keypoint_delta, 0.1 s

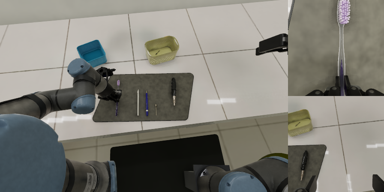R 363 329 294, 0 89 46, 100 0 0, 87. L -156 728 322, 28 96 1, 96 -28 1, 10. Camera 748, -1 90 43, 100 1 0

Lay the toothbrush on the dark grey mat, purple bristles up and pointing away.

R500500500540500500460500500 L500497500528491501471507500
